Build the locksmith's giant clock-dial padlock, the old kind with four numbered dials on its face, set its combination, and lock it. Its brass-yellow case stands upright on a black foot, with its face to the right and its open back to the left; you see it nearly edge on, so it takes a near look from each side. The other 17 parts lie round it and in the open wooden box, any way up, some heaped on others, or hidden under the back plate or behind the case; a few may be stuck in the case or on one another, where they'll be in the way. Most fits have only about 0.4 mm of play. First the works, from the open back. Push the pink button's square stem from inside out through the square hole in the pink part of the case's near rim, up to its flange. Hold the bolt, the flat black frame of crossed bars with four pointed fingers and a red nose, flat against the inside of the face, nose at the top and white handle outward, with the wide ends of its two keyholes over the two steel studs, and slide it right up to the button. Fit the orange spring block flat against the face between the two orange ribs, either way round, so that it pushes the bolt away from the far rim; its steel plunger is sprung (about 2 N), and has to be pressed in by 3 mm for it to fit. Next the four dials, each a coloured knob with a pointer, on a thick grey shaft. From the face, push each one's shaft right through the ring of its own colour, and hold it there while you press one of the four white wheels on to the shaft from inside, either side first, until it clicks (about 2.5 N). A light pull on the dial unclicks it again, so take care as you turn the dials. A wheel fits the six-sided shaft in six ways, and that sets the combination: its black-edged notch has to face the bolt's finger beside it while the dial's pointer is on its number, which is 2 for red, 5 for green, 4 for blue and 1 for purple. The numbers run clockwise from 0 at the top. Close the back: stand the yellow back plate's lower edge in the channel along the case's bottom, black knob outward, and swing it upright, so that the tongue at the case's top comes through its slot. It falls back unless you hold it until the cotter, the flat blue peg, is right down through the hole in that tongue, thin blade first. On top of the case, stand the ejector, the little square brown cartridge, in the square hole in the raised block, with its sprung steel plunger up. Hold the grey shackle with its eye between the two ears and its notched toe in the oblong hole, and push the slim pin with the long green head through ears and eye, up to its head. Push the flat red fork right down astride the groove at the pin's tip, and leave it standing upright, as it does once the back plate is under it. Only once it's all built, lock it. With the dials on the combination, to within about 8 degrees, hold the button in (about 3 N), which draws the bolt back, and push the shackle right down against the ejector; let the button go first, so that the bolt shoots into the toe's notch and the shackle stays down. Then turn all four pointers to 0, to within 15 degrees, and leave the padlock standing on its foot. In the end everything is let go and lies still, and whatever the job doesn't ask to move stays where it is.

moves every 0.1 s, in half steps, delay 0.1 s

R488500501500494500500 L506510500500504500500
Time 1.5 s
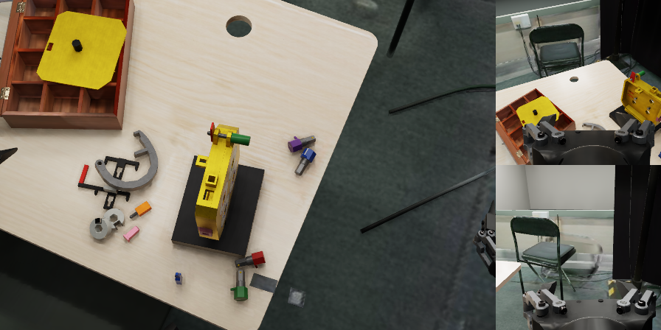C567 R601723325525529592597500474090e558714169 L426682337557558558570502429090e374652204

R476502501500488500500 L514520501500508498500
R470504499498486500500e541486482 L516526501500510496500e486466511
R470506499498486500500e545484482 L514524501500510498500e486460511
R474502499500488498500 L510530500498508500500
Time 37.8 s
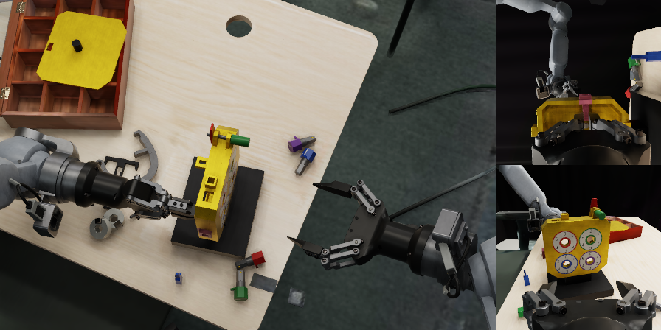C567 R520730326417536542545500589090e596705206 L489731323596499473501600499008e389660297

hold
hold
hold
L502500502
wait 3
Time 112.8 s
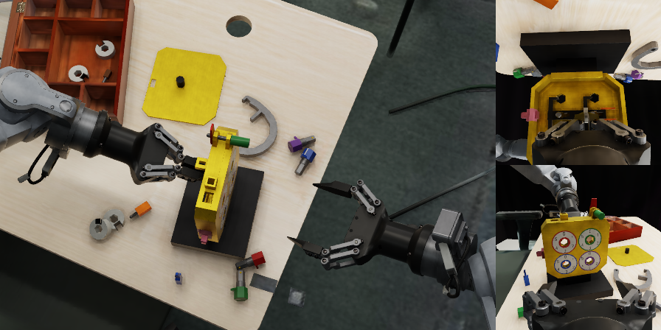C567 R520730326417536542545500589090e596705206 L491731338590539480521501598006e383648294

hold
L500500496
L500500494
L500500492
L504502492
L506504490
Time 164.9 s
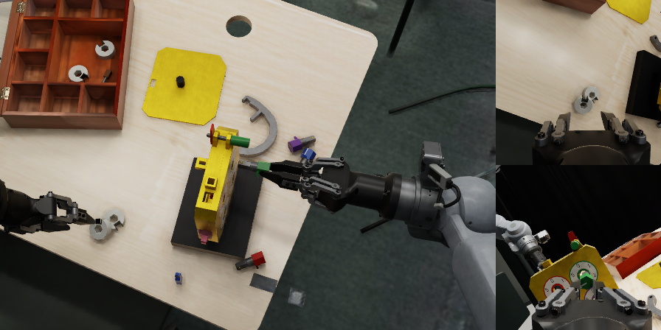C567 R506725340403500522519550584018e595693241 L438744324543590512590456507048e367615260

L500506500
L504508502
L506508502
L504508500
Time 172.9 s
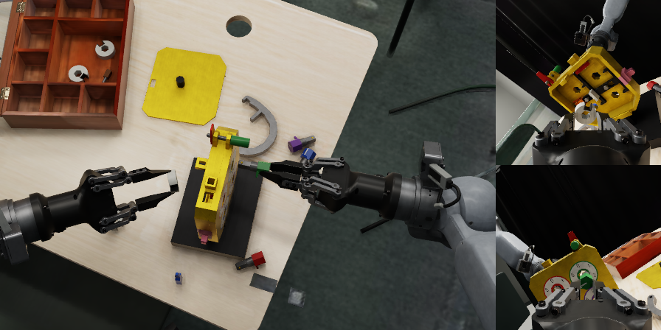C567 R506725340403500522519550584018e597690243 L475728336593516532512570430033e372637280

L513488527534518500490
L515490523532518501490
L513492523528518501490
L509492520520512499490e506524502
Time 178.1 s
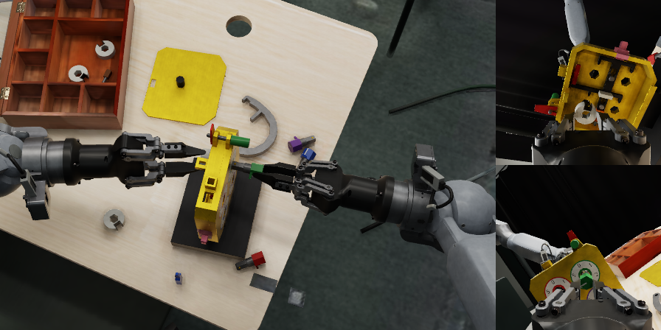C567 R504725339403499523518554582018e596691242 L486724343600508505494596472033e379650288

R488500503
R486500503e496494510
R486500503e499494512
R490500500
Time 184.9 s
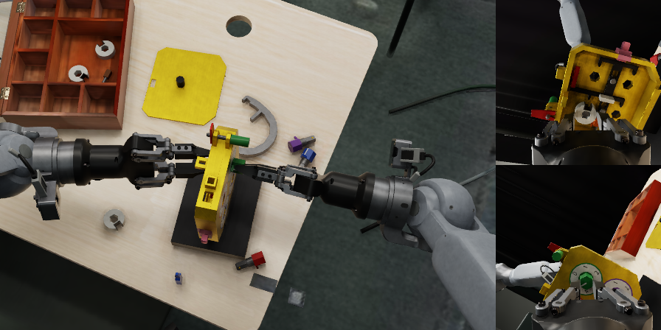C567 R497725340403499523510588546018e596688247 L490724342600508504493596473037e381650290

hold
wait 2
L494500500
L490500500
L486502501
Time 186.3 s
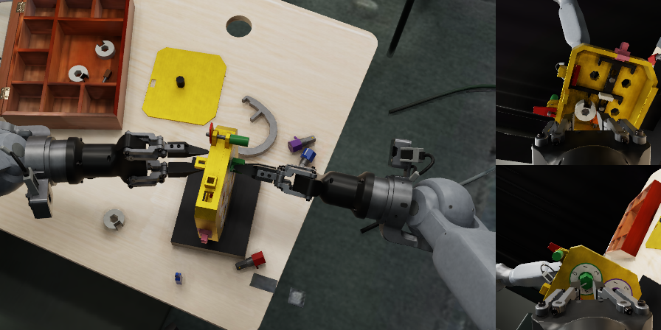C567 R497725341403499523510588546018e597685248 L487724343600508504493596472030e380649290

L500500498
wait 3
L502502498
L506502498
L506502498e504492510
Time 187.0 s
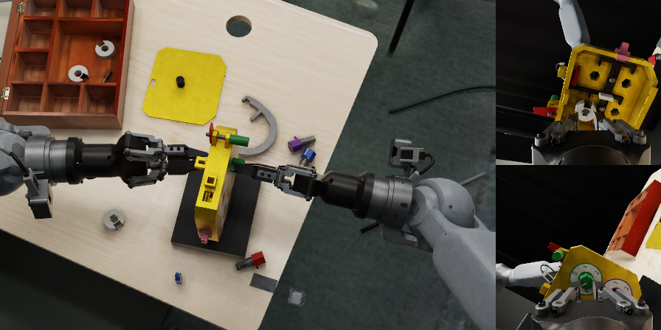C567 R497725341403499523510588546018e597685249 L488724343600508504493596472023e380649290

L508502498e507492512
Re504488510 L510500498
Re505484512 L508498498
L510500498
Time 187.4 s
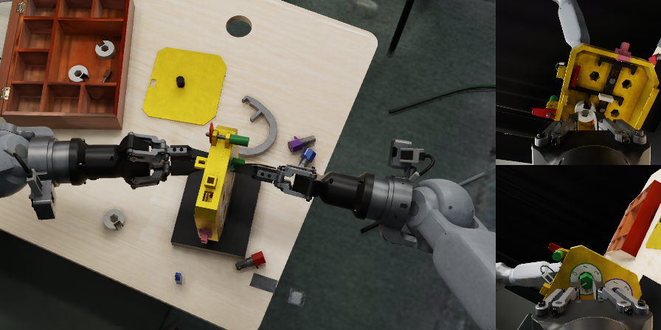C567 R497725341403499523510589546018e597685249 L489724343600508504493596472023e381648291

L512500497
L510500498
R498500498 L508500498
L510500498
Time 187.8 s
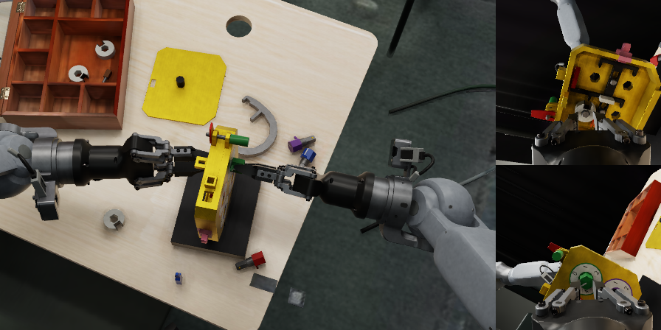C567 R497725341403499523510588546018e597683250 L490724342600508504493596472023e381648291

L508500498
Re500490510 L506500498
Re500490510 L504498498e504492508
L504498498e504492508
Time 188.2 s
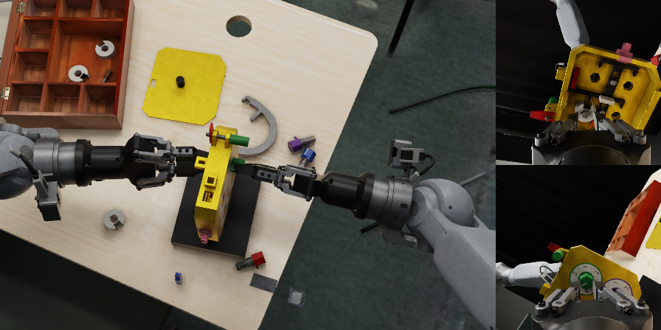C567 R497725341403499523510588546018e598683250 L491724342600509505493596472023e381648292

L504498498
L504500498
L504500498
L504500498
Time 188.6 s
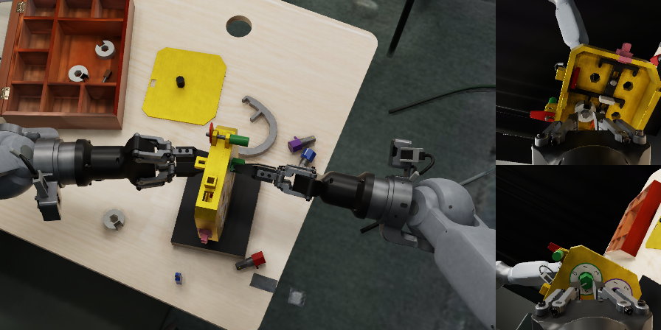C567 R497725341403499523510588546018e598682251 L491724342600509505493596472023e382648293

L504498498
L504498498
L504500498
L504500498
R498500498498498500514 L504500498
R498500498498498500514 L504498498
R498500498500500500512 L504498498
L504498498
L504498498
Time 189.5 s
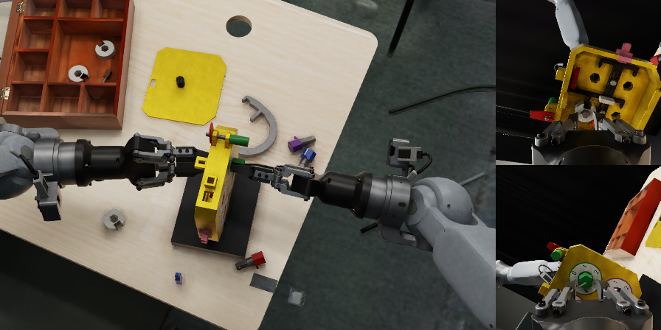C567 R496725340403500523510589545030e598682251 L491724342600509505493596472023e382648293

R504498500 L504498498
R504498500 L504500498
R504498500 L504500498
R504498500 L504498498
R504498500 L504498498
L504498498
L504500498
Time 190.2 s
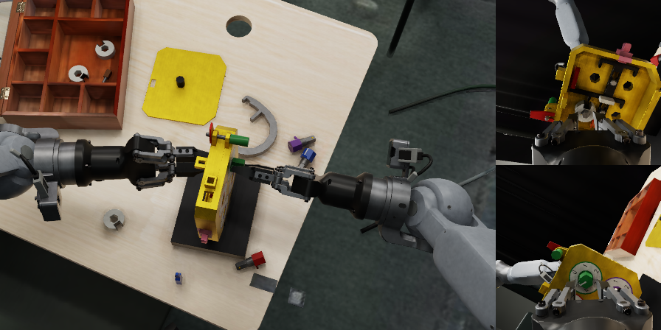C567 R496725340403499523510589545030e598682251 L491724342600509505493596472023e382648292

L504500498
L504498498
L504498498
R508500498 L492500500500502502500
R516500495 L480500503
R522502495 L470502507502500504500
R522504493 L465504514504498506500
R516506493504496498500 L465506514504498510500
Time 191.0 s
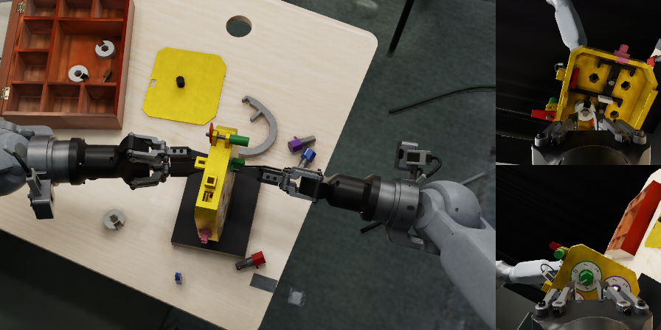C567 R500725339403499523510589545030e599682250 L488724342599510503491596472023e381647292

R510508494508494496500 L467508514505500512500
R506506496510494496500 L466508512507500514500
R506506494510494496500 L469508513507500514500
R506508496510494494500 L467506514507500514500
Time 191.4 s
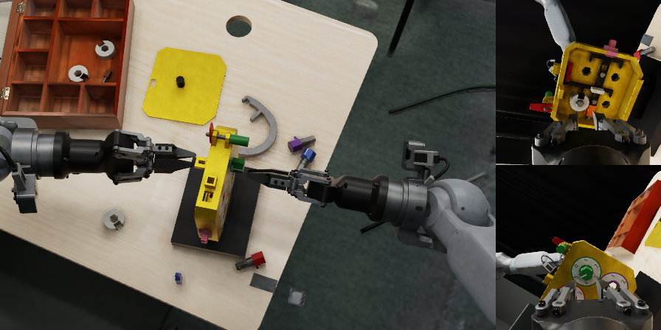C567 R502726338402499519509586551030e599681251 L482726344598518503483596475023e379644290

R504506498508494494500 L474504511504500510500
R502504496510494496500 L474504511504498510526
R504508494512494495500 L472508509507500514526
R506510494510494494500 L468508511507500514518
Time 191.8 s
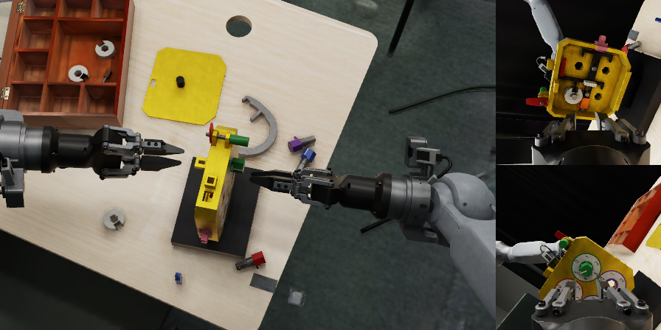C567 R503727337401501515510582557030e599679252 L477728345597526504476595479037e377641288

R506508496510492494500 L469506513507500514505
R504506496512492493500 L469508513507500514500
R502508496510494494500 L474504511504498510500
R504508494510494496500 L476504511504498510500
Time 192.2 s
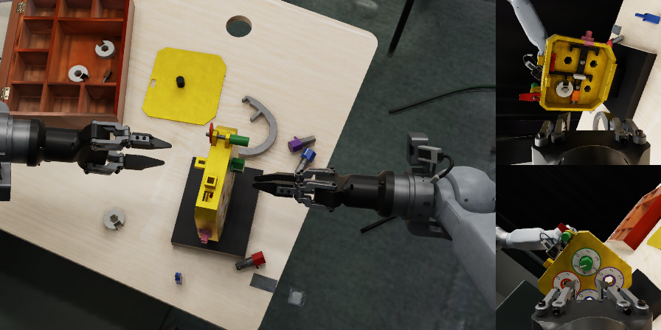C567 R504728335401504511510577563030e598678254 L471729347594534505467593483048e376639285

R502508494510494496500 L473506515507500514500
R504508496510494494500 L471506519507500514500
R504508494512492493500 L471506519507500514500
R504508494512492493500 L469508517507500514500
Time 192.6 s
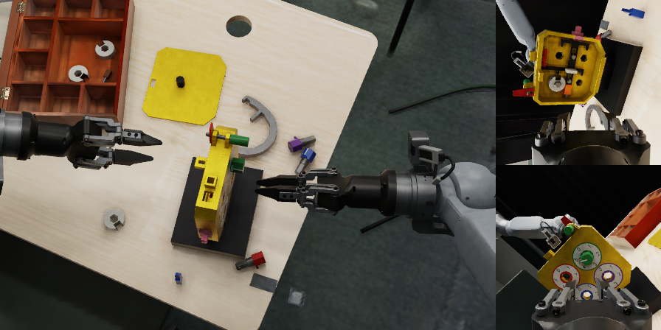C567 R505729334400507507509571569030e597677255 L467731349591542506459590486048e374637284

R502506496508496496500 L475502515504498510500
R504506496508496496500 L477504517504498510500
R504508494512494493500 L477506521507500512500
R504508494512492493500 L475506525507500514500
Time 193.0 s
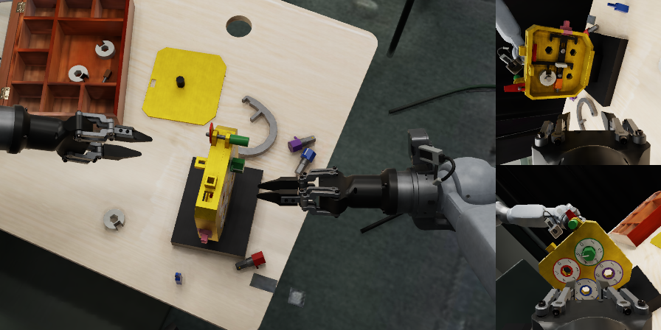C567 R506731333401510504509566575030e597676257 L463732352587549507452587489048e374636282

R502506494512492493500 L471506527507500514500
R504508494512492493500 L471504527507500514500
R504506496508494496500 L477504521505498512500
R502508496508494496500 L479502523505498512500
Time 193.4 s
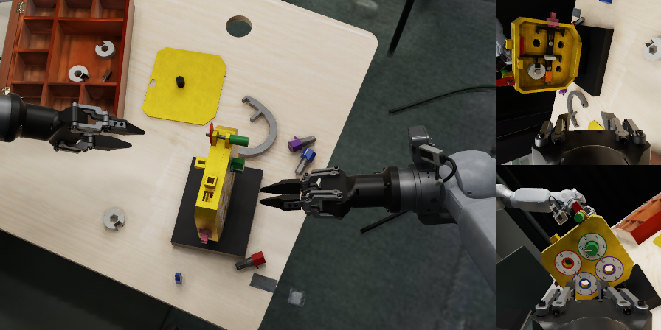C567 R507732331401513499507559580030e596675258 L458734356582556509444583493048e374635282

R502508494510494494500 L479504525507500512500
R504508494512494493500 L479502529507500512500
R504506494512492493500 L477506529507498514500
R506508492512492493500 L479506529507500514500
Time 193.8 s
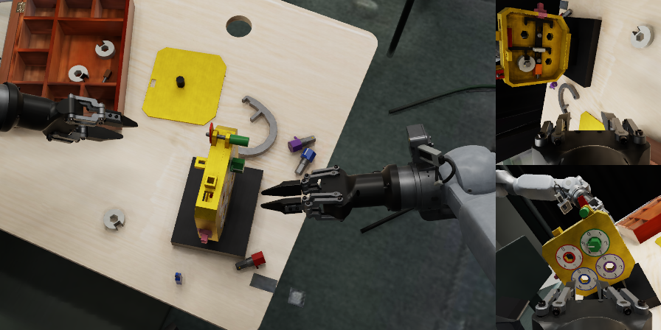C567 R507733330402517495505552585030e596674259 L454735361577563511437577496048e373635282

R504506498510494496500 L483502523504500510500
R502506496508494496500 L483502525504498510500
R502508494510494496500 L481504529507498514500
R504508494512494493500 L481504533507500514500
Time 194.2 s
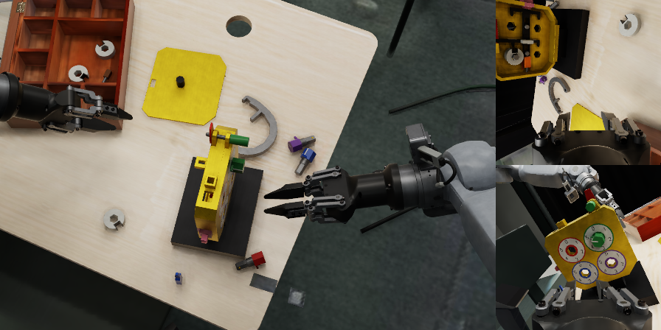C567 R508734329402520493503547588030e596673260 L452736365572568513431573498048e374635282

R504508492512492493500 L483502531507500512500
R504506494512492493500 L479504531507500514500
R504506494508494496500 L483502525507500512500
R502506494508494496500 L487500527504500510500
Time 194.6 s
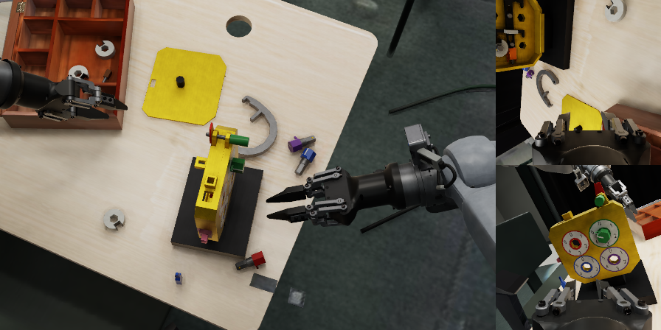C567 R509736328404524490501539592030e596671260 L449737370566574515425566502048e374636284

R502508492510494496500 L483504529505498512500
R502506494512494493500 L483504533507498514500
R506508494512494493500 L481502533507500514500
R506506494512492493500 L483502533507500514500
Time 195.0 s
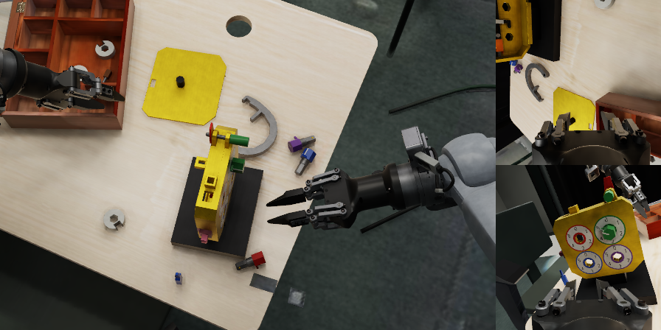C567 R510737326405529488498532595030e597670261 L447739375558579518419559505048e375636285

R504508494510494496500 L485500527506498510500
R504506496510494496500 L487502525506500510500
R506508494510494494500e504480508 L483504527505500512500
R506506494512494493500e504478508 L485502533505500514500
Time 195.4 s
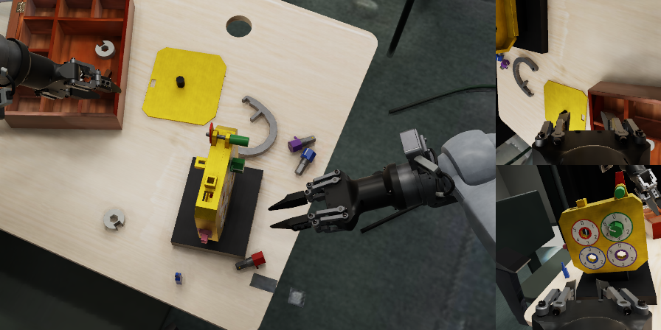C567 R510738325406532486494526596030e598668261 L445739379553582521415553507048e376637287

R506508492512492493500 L482502535507498514500
R506510492510492494500 L483502533507498514500e511492516
R504506496508496496500 L485502525504500510500e509490514
R502506496510496496500 L485502525504500510500
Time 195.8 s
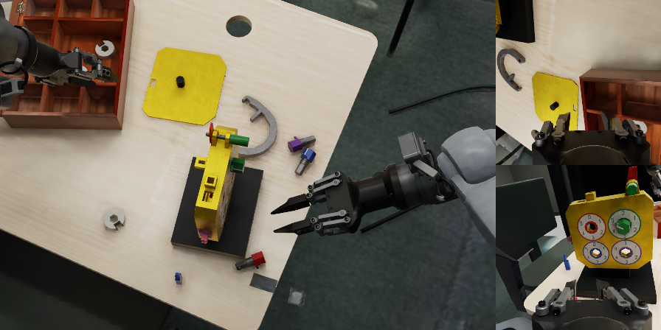C567 R511739324408537484491519598030e599665262 L443740385545586524411545509048e378637290

R504508492510494496500 L481504529507498514500
R504506492512492493500 L481504531507498514500
R506508494512492493500 L485504529507500514500
R506506494512492495500 L481504531507500514500
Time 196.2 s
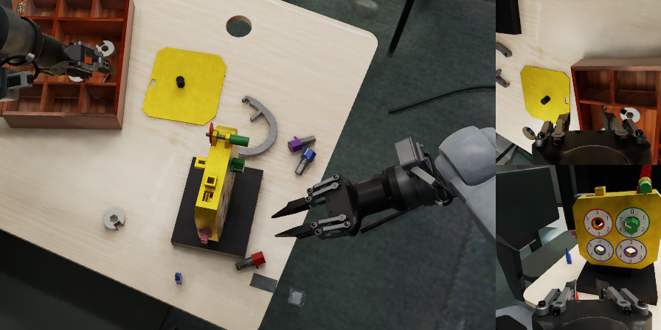C567 R512741322411542483486510599030e600663262 L440741391537589527407535511048e380637293

R504506496508494496500 L487502525504500510500
R504506494508496496500e504480506 L485502527504498510500
R504508494512494493500e506476506 L481504531505498514500
R506510490512492493500 L483504533507500514500
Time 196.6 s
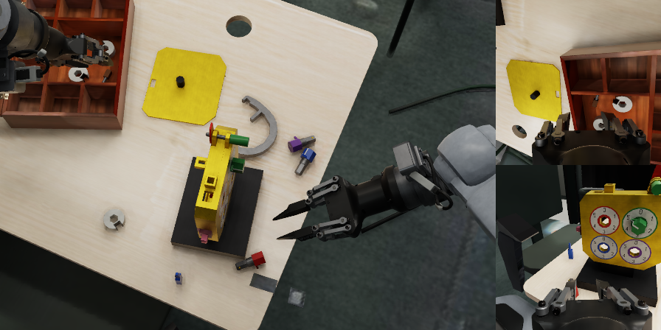C567 R513742321413546483483504598030e601661262 L438742396529591530404527512048e383637296

R504506494512492493500 L483504531507500514500
R506508494510494494500 L479504531507498514500e515488519
R504504496508494496500 L485504525504498510500e515486517
R504508492510494496500 L485506521504500510500
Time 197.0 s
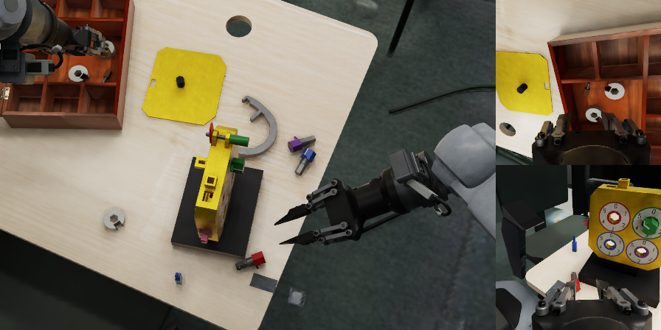C567 R513743320415550482478498598030e602658262 L437743401523591534403520513048e385637299

R504510492514492493500 L483510521504498510500
R504508490514492493500 L485510523502498510500
R504508492514492493500 L487510521502498508500
R504506492510492496500 L487510517502500508500
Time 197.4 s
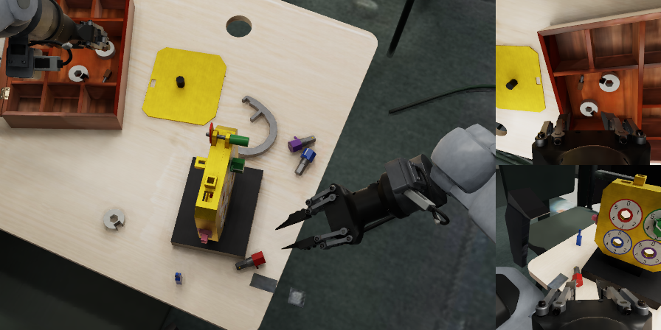C567 R514745318418555483473490596030e603656262 L436744405518592536402514514048e388637302

R500506492508494496500 L486514511
R500508494508496496500e508508490 L490516508
R500508494506496498500e507512488 L492516506e511490512
R498506496506498500500 L492514506e511488512
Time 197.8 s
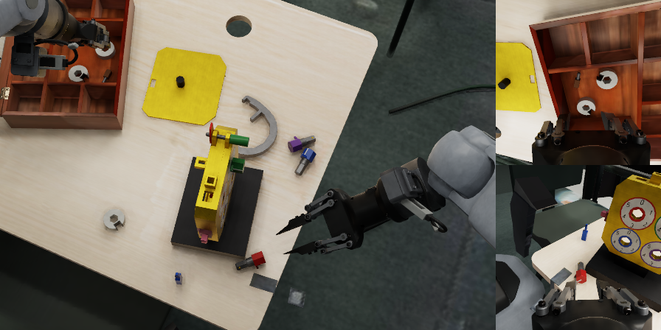C567 R514747317421558483469485594030e605655261 L435747407516592536402511514048e390637304

R498506496506498498500 L490510506
R498504496504496498500 L490508506
R500504496504496498500 L494508506
R498506498 L494506502
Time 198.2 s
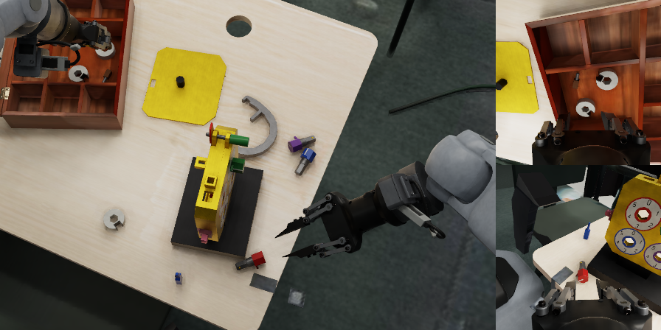C567 R514748316421559483467482593030e605656260 L435748408515592537402511514048e392636306

R494506498 L492504500
R492508498e500516494 L492502500e504486504
R490510496e500520494 L492502500e504484506
R490506498 L492500502
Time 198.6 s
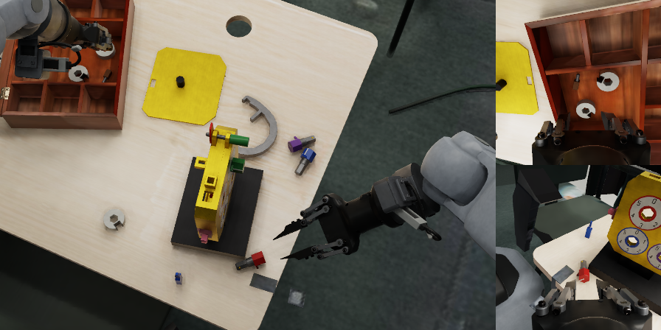C567 R513749316422560483466482592030e605657260 L435749408515592536402511514048e393635306

R494506500 L492500502
R492506500 L494498502
R492506498 L494498502
R494504500 L492500502
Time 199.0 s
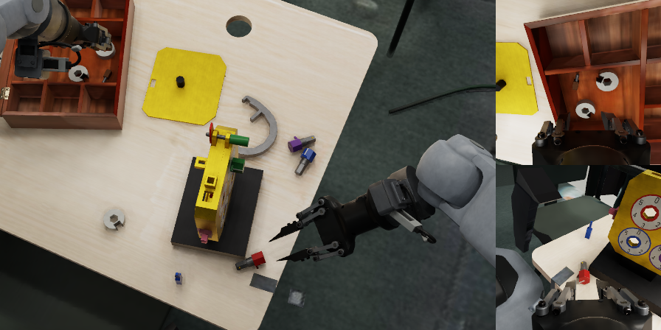C567 R511750315422560483466481592030e605659260 L435749408515592536402511514048e393634307

R496504500 L492500502
L492500502
L492500502
L494500502
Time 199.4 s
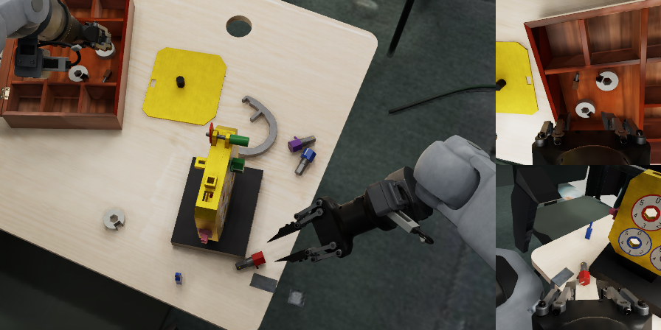C567 R511750315422560483466481592030e604659260 L435749408515592536402511514048e393634307

L496500500
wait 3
R496506498 L498502500498492500495
R492510496 L500502502494486500495
R490512494 L504500504494488500500
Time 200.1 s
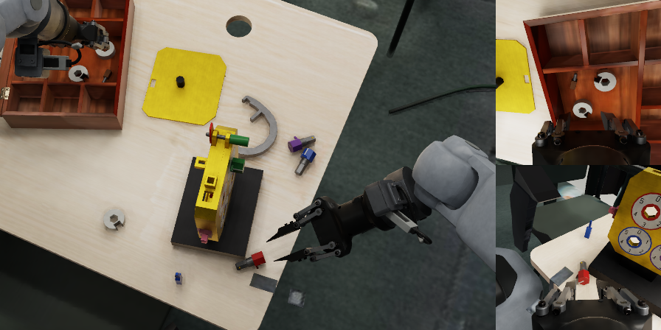C567 R510751315422560483466481592030e604660260 L434749408514592536401511510046e393634307

R492512494 L504500506494490500500
R492512496 L498502502494490500500
R496506496 L500500504498494500500
R494504498 L500500504498492500500e512488509
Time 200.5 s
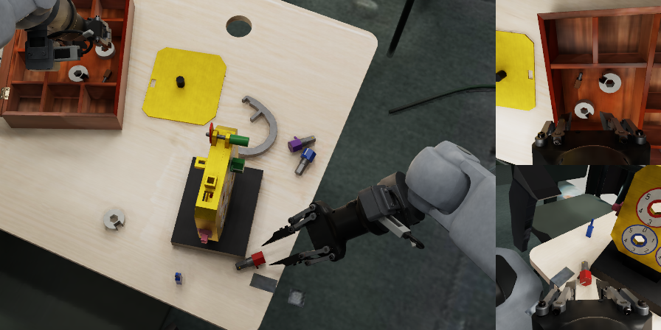C567 R509753314422560483466482592030e603661260 L435749408511594533401511502044e396635309

R494504498e500516494 L500502502496490500500e517488513
R492506496e498518492 L498500504494490500500
R490504498 L496502504494488500500
R494504500 L496502504496488500500
